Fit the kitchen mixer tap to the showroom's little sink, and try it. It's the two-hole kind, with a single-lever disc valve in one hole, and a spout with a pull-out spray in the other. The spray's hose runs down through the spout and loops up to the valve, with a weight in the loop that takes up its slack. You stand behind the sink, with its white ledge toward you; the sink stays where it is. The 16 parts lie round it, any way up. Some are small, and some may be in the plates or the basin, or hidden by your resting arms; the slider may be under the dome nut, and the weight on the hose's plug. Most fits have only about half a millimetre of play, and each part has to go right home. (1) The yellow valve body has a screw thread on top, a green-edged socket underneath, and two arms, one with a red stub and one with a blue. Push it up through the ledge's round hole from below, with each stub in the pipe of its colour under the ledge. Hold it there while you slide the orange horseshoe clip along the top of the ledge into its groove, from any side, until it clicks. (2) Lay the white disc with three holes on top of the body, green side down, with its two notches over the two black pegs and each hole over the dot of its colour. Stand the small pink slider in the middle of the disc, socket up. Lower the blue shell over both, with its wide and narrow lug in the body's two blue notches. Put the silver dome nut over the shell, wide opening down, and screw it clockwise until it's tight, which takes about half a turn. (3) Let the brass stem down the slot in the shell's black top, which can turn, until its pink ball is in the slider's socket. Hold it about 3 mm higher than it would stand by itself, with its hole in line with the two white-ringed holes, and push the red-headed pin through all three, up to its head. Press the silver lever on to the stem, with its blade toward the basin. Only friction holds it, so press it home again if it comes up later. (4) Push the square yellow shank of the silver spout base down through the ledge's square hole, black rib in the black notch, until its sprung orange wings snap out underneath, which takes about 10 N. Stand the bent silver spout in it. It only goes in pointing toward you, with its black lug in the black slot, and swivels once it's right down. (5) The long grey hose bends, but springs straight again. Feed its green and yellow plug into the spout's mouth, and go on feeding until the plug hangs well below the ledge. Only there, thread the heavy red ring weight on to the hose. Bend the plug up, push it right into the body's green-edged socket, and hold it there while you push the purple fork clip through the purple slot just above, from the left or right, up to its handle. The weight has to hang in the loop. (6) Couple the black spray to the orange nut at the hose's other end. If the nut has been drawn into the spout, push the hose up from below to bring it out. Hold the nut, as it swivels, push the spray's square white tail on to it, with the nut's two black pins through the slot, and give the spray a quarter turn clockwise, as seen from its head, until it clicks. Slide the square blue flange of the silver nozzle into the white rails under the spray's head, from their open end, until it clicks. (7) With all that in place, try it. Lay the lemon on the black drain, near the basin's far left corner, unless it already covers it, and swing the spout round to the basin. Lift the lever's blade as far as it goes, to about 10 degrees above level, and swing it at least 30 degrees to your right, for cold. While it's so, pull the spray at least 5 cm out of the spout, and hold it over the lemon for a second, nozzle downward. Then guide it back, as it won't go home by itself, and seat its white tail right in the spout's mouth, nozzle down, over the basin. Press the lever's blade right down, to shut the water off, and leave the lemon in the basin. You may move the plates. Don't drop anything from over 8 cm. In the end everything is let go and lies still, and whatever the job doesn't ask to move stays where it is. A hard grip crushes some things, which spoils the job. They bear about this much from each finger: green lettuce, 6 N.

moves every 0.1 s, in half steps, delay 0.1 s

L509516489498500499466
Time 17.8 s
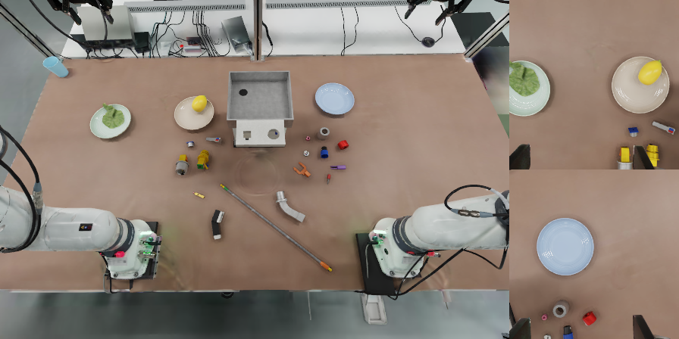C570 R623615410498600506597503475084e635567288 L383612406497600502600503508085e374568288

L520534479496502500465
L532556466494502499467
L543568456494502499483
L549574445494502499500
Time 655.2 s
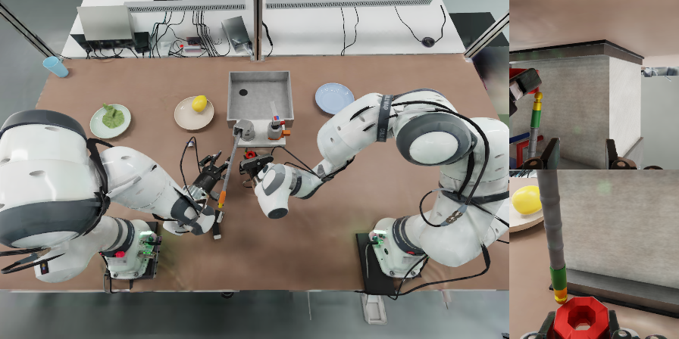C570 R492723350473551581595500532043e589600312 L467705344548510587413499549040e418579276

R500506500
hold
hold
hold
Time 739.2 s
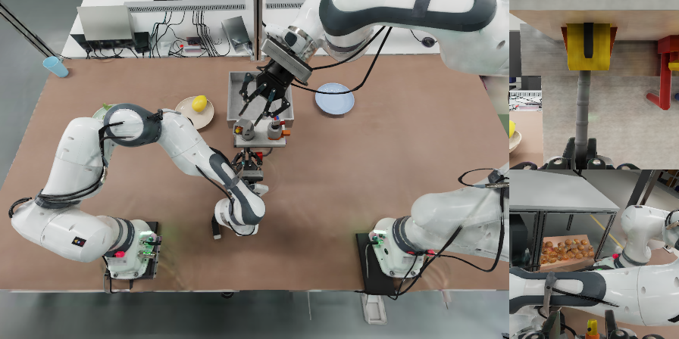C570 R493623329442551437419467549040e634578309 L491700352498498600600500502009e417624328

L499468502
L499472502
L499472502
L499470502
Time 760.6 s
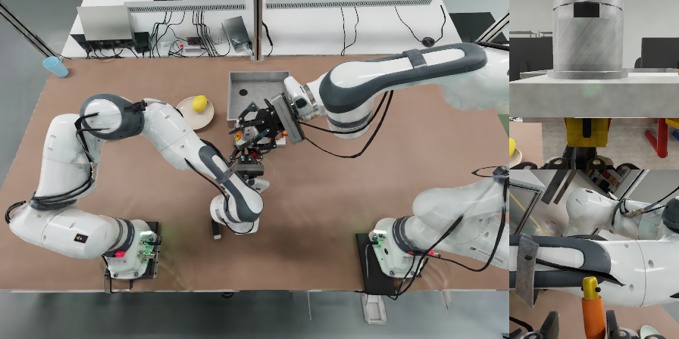C570 R484634320411536471454438564042e647580311 L491687352498499600600501502009e411617328

R487478506
R487478506
R487478506
R487478506
R487478506
R487478506
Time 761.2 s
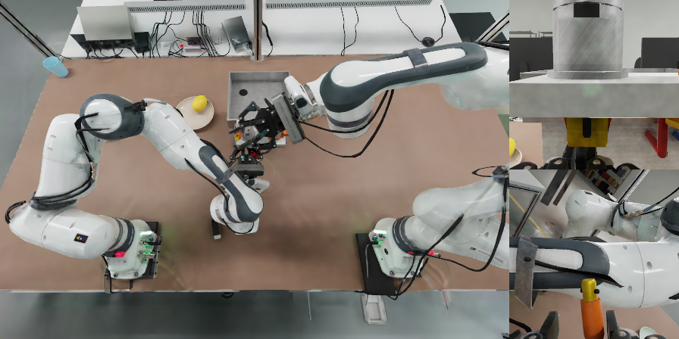C570 R484634320411536471454438564042e647580312 L491687352498499600600501502009e411617328

R488482504
R492488502
R496496502
hold
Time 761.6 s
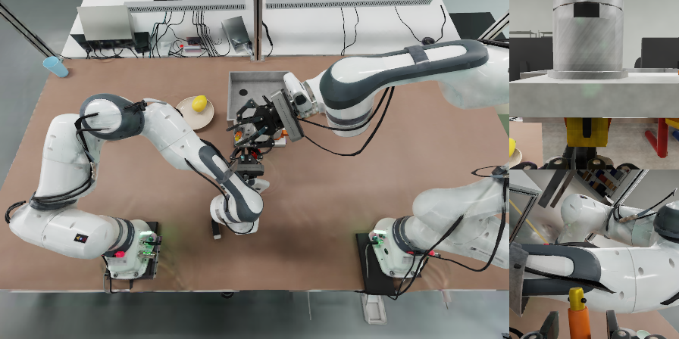C570 R482631321411534471455437564042e647581312 L491687352498499600600501502009e411617328

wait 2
R502504504502498501500
R504504505505498503500
R507506504507496504500
R508506502508496502500
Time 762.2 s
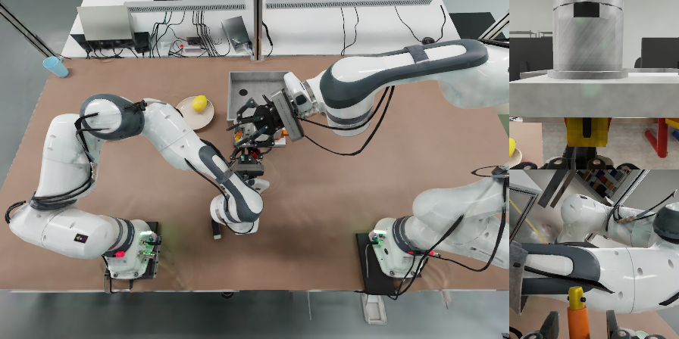C570 R482631321410534471456436563042e647581312 L491687352498499600600501502009e411617328

R507506500
R507508500
R505508499
R505510499
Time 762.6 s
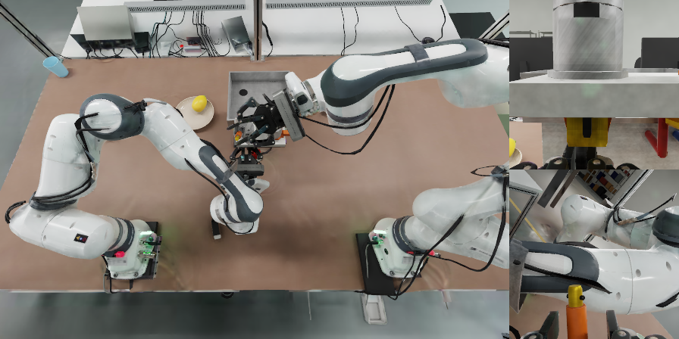C570 R482631322410533471456434561042e647581313 L491687352498499600600501502009e411617328

R505510499
R505510499
R505510499
R505510499
R507508497
R507508497
R507506497
R505506499
R505506499
R505506499
R505506499
R505506499
R505504499
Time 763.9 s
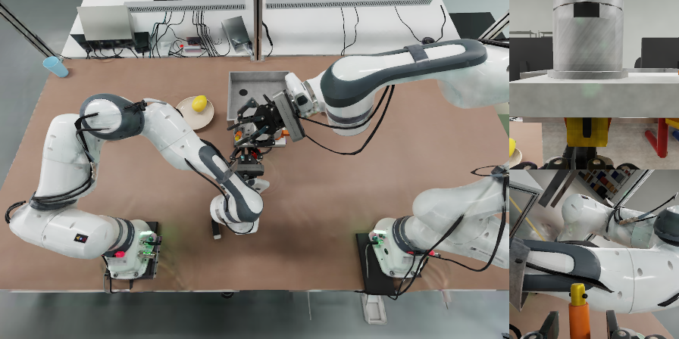C570 R483631321410533471456434561042e648582313 L491687352498499600600501502009e411617328

R504502500
R504500500
hold
hold
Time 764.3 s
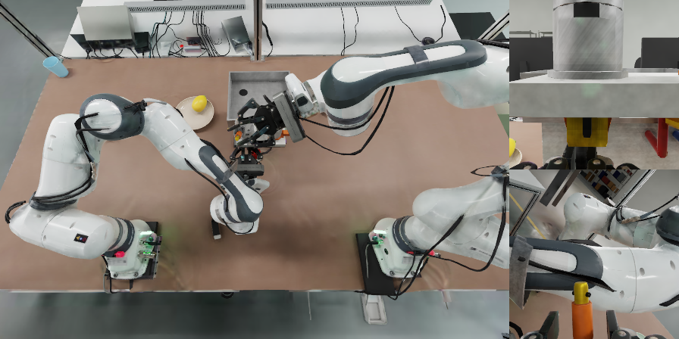C570 R483632321411534471455434560042e648582313 L491687352498499600600501502009e411617328

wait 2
R503500499498500499460
R501498498498500499460
R501498498498500499460
R499498497497500501474
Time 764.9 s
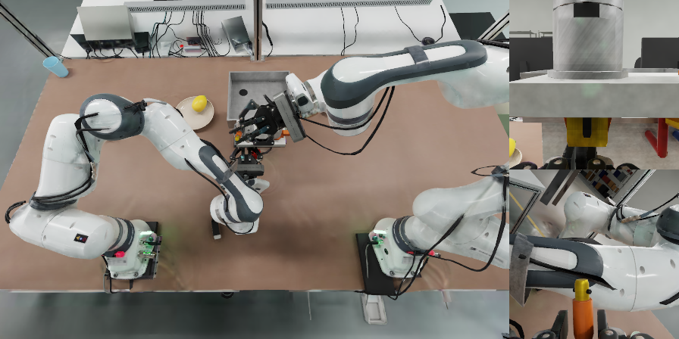C570 R483632322411534471455433560021e648582313 L491687352498499600600501502009e411617328

R499498497497500501485
R500498496497500501485
R499498497497500501485
hold
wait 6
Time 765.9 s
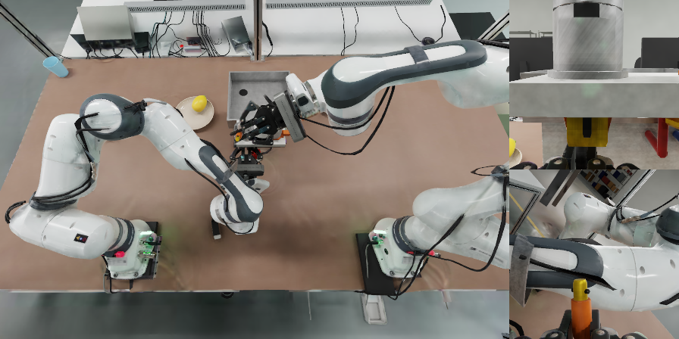C570 R483632322411534471455434560015e648582313 L491687352498499600600501502009e411617328

hold
hold
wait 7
L502500501500500500526
L502500501500500500526
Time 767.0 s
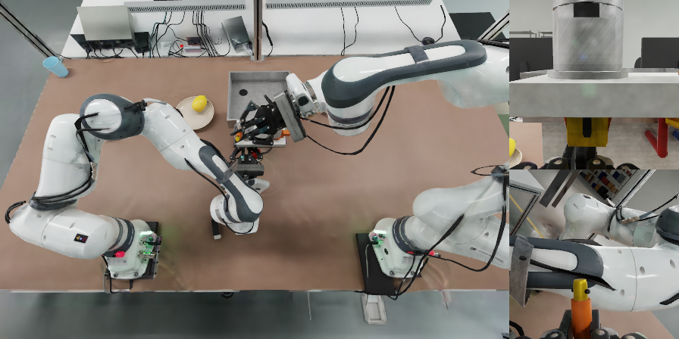C570 R483632322410533470455434560015e648582314 L491687352498499600600501502009e411617328

L502500501500500500526
L503500499500500500514
hold
L504500498
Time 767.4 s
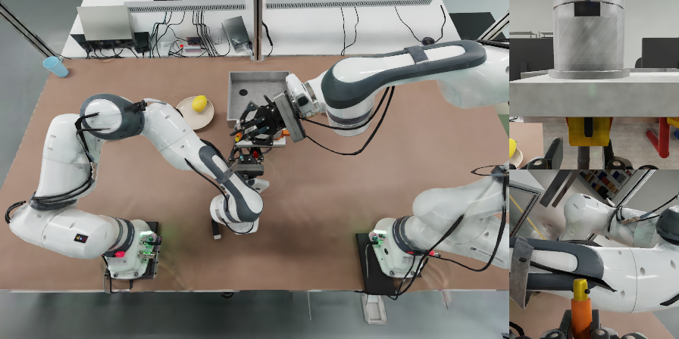C570 R483632321411533470455434560015e648582314 L490687352498498600600501502034e411617328

L504500498
L504500498
L504500498
L504500498
L504500498
L504500498
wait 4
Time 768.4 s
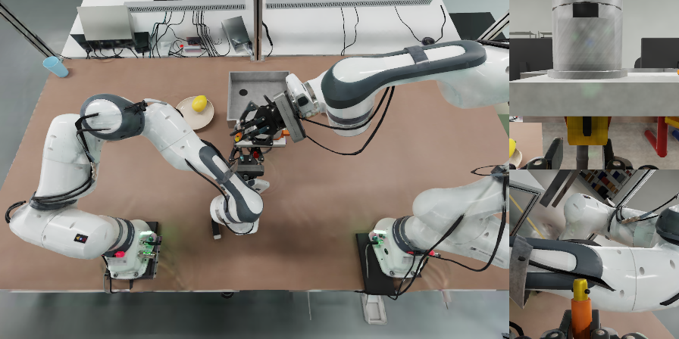C570 R483632321411533470455434560015e648582314 L491687352498498600600501502034e411617328

hold
L501500482
L501500463
L501502436
L499506413
L493512403
L489510398494496499500
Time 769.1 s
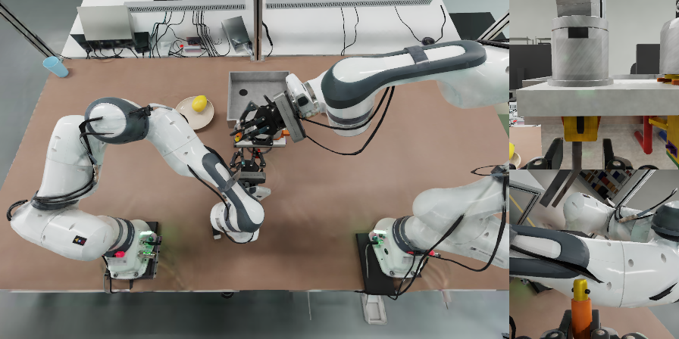C570 R483632321411533470455434560015e648582314 L493685344500495600600502500034e416617325

L486508403492494498500
L483504413490494497500e538522479
L482508440490494497500e523516488
L484482465492494498500
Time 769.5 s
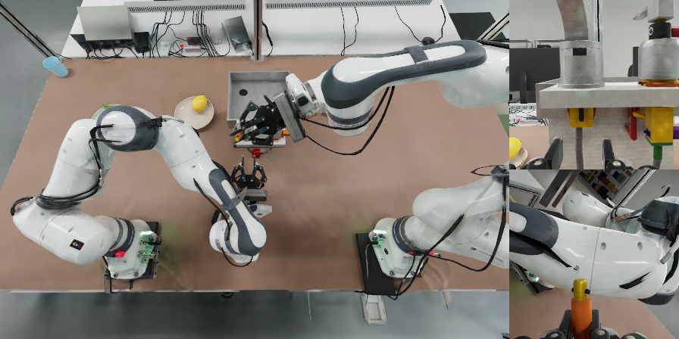C570 R483632321410533470455434561015e648582314 L493683330500495600600502500034e422619322

L483454483492494498500
L481448493492494498500
L482448499493494500500
L481466505495496501500
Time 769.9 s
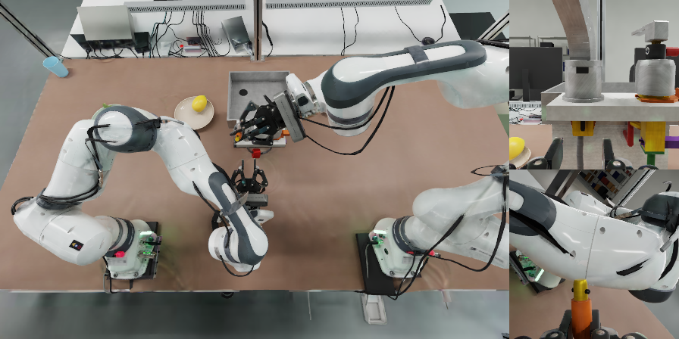C570 R483632321410533471455434561015e648582314 L494678325499497600600500501034e424618320

L480482507
L480494507
L481498505
L483498506
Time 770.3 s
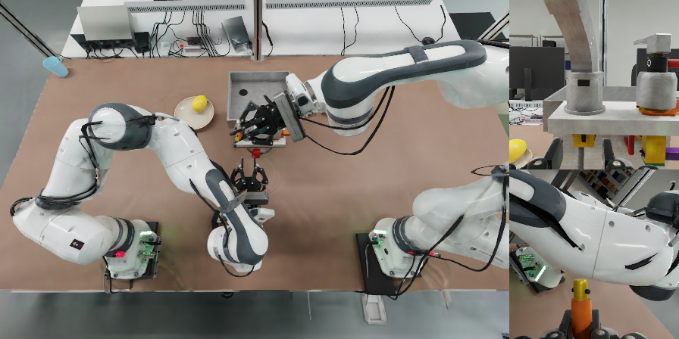C570 R483632322410533471455434561015e648582314 L493674325498498600600500502034e422617321

L485496505
L491496504
L496496502
hold
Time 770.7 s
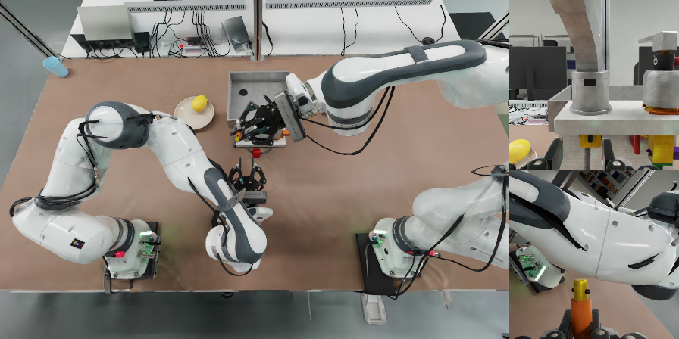C570 R483632322410533471455434561015e648582314 L492674326497498600600501503034e421616321

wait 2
L498500499499502502500e497492498
L498502499499502506500e498490496
L500508496498504511500e500488493
L501516494498504520500e502484489
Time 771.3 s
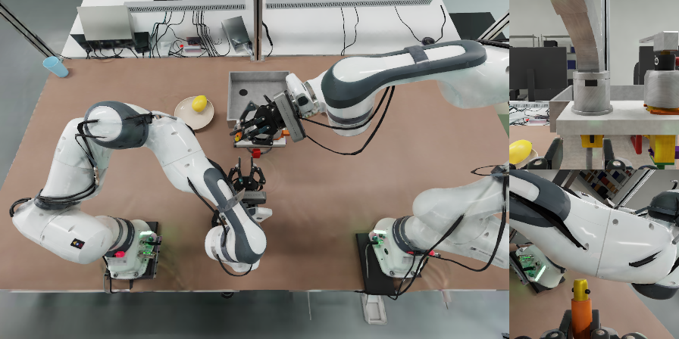C570 R483632322410533471455434561015e648582314 L491674326497498600600502503034e421616321

L502522489498506527500e505480484
L503528488500508535500e508476479
L503532483500510542500e512470472
L501536479501510549500e516466465
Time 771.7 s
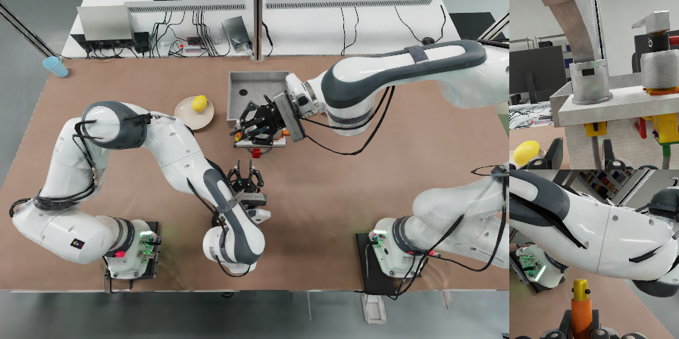C570 R483632322410533471455434561015e648582314 L490677324499501600599516501034e421614320

L497538477502512555500e520460458
L495538478503512560500e521456454
L489540479503512565500e519452449
L485540482503510569500e520450444
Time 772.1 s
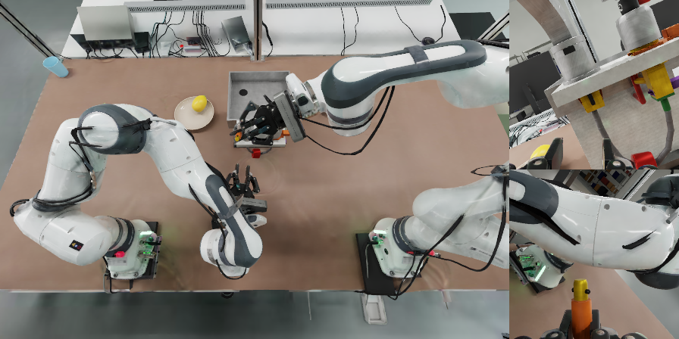C570 R483632322410533471456434561015e648582314 L488684322502503600592540497034e422611317

L479538485502510574500e517446440
L473538486503508576500e515444437
L467536489502508578500e513442431
L458534491500506582500e511440427
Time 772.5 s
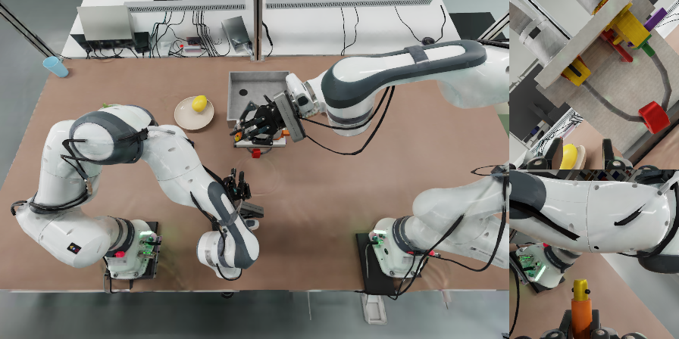C570 R483632322410533471456434561015e648582314 L481692320503506600565575494034e424604310

L454530496499504583500e508438425
L447524499499502583500e502438422
L443520501496502584500e499438420
L439516501495500583500e496438418
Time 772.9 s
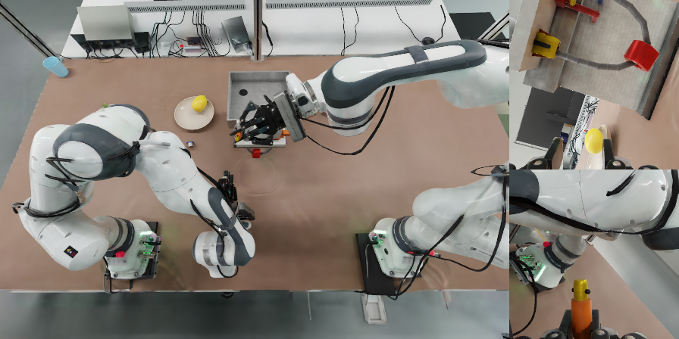C570 R483632322410533471456434561015e648582314 L473698319499509600531595492034e425598303

L436510501493498582500e489438417
L432506501489496580500e486438415
L433504499484494577500e479438415
L432500497481494575500e472438415
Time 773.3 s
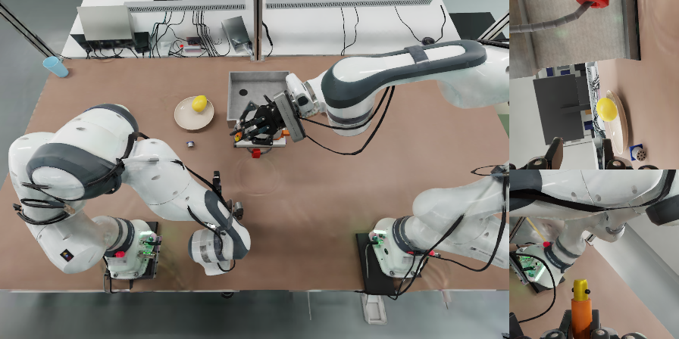C570 R483632322410533471456434561015e648582314 L460702320490512599487598486034e424590294

L433498495477494570500e466440417
L435496491472494567500e461442418
L438496486467494562500e455444419
L444496480463494557500e450446421
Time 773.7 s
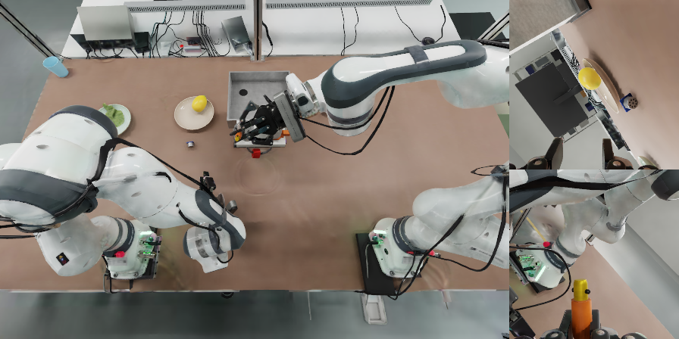C570 R483632322410533471456434561015e648582314 L447703320477518595452583472034e420583284

L450498475460496551500e446450423
L458500468456498546500e441452427
L466502463452500541500e435456433
L475504457449502535500e432458438
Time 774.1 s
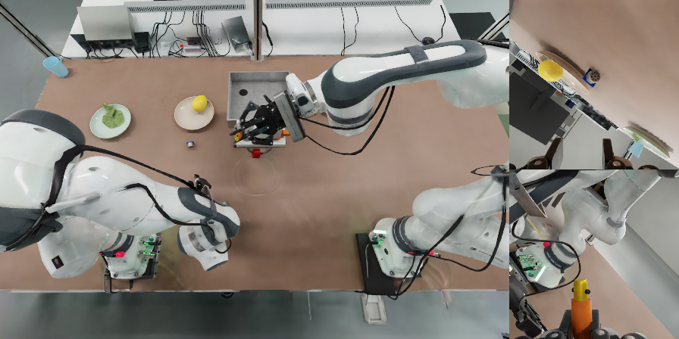C570 R483632322410533471456434561015e648582314 L435704315462531587432555451034e412575274

L484504453448506529500e426462444
L495506450444510523500e423464449
L504506446443512517500e419468456
L513506443443516510500e416472461
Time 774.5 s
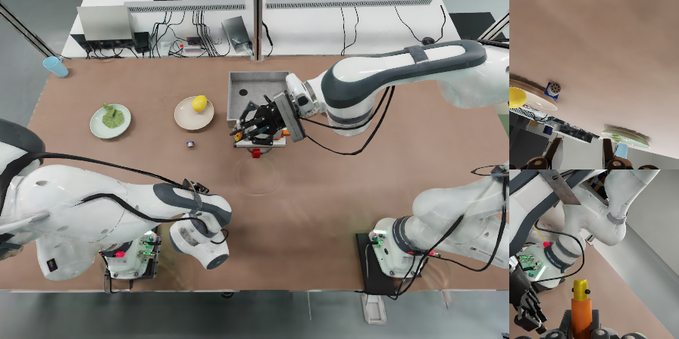C570 R483632322410533471456434561015e648582314 L431706308455548575426527438034e402570267

L522504441443520505500e415474467
L528500438445522502500e414478472
L535498437445526498500e415482479
L543494437449528492500e416486485
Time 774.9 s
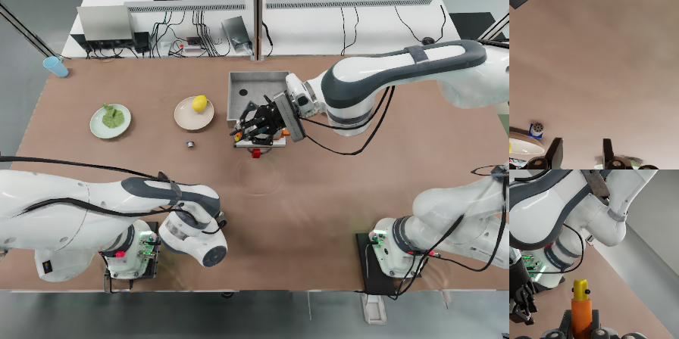C570 R483632322410533471456434561015e648582314 L433708298457567560422506438034e391566262

L547492437451530489500e417488490
L550486437453532486500e419492496
L553482439455532485500e423494500
L554478441459532483500e425496504
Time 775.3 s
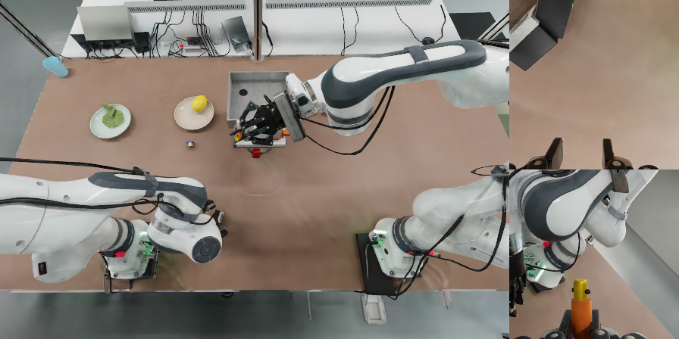C570 R483632322410533471456434561015e648582314 L440707288468584545414495449034e380564260

L554476446462532482500e430498507
L550474448465532481500e436500510
L548474452469530481500e441502513
L546472455472528481500e444504515
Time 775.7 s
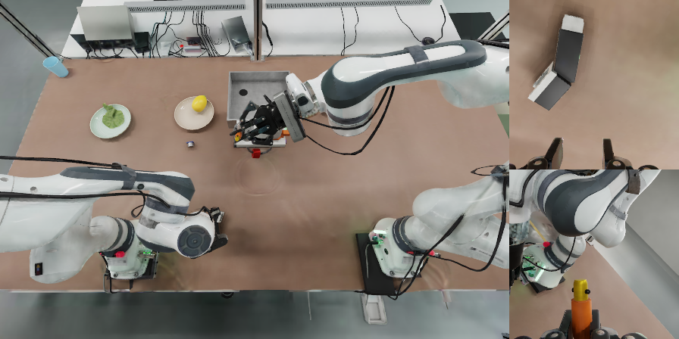C570 R483632322410533471455434561015e648582314 L449704280482594531407495462034e371564260

L542472457476526481500e450504517
L537472462478524482500e455504517
L532474466481522484500e460504516
L526478472485520486500e466504517
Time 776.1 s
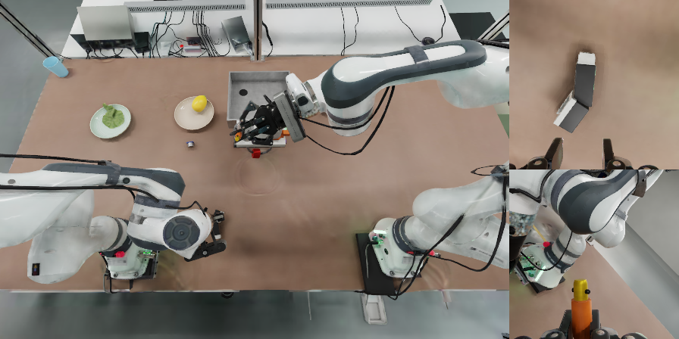C570 R483632322410533471455434561015e648582314 L455700274495598520404501473034e364564262

L522480476488516488500e474504517
L517486480491514492500e480504514
L512490484491510495500e487502513
L509494489495508497500e494502510
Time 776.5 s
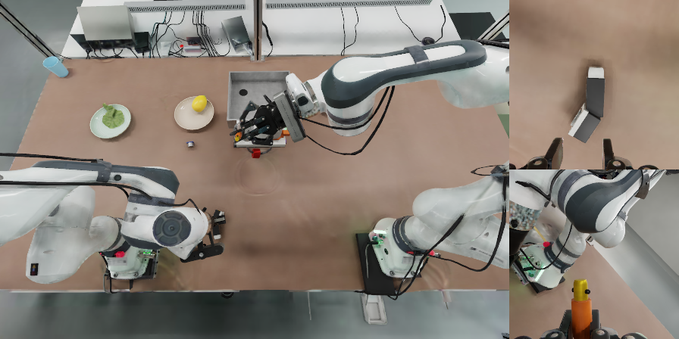C570 R483632322410533471455434561015e648582314 L458698272502599516402505479034e360565263

L505496491497506498500
L504498493497506501500
L502498492497506501500
L504498493
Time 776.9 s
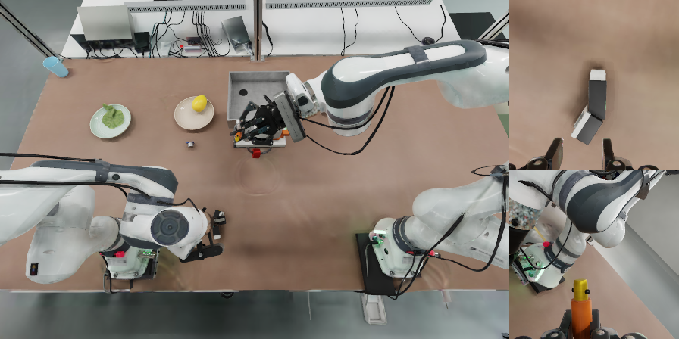C570 R483632321410533471455434561015e648582314 L459697271503599515402506480034e359565263

L504498493
L504498493
L504498493
L504498493
L503498495
L502498497
hold
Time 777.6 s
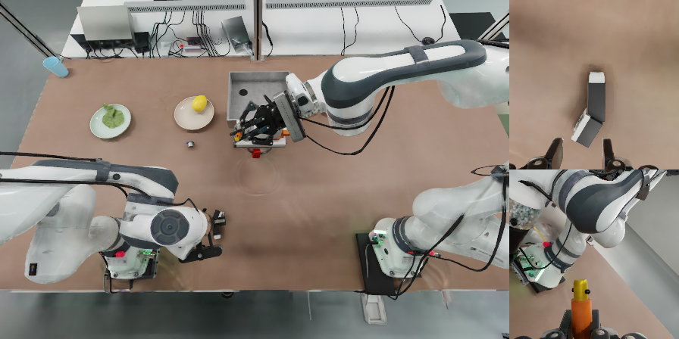C570 R483632321410533471455434561015e648582314 L459697271503599514402506482034e359565264

hold
L503498502
L503498502
L503498502
L503498499
L503498499
L503498499
L503498502
L503498502
L503498502
L503498502
L503498502
L503498502
L503498499
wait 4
L498516499500500500518
L497534501500500500518
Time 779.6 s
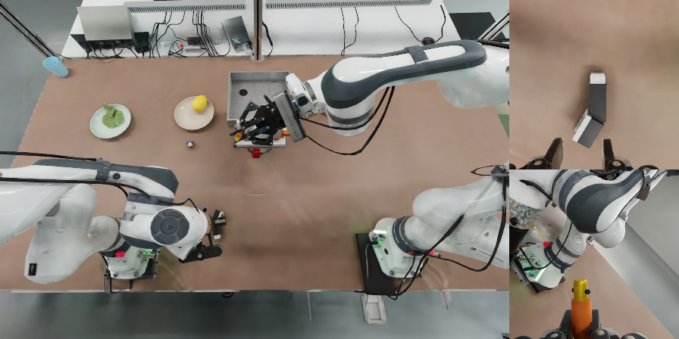C570 R483632321410533471455434560015e648582314 L459697270504599513402506483035e359565264

L494564499500500500517
L490590501502500501505
L486602503
L488600509505498503500
